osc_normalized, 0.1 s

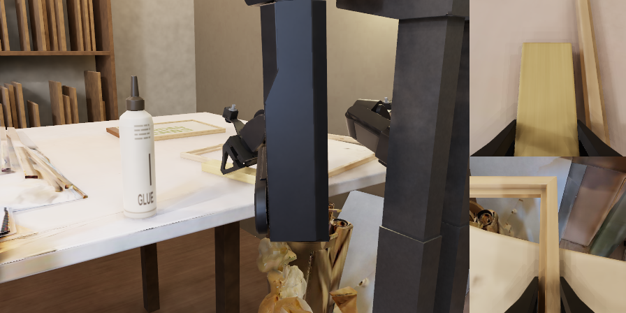R 281 -412 13, 16 -67 -72, -97 -23 0, 17. L 347 64 21, 68 15 -71, 23 -97 1, 46. Camera -461 598 280, 81 -54 -23, -56 -83 0

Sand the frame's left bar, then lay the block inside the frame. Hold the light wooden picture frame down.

[0.000, 0.000, 0.000, 0.000, 0.000, 0.000, 0.79, 0.066, 0.011, -0.001, 0.000, 0.000, 0.000, 0.24]
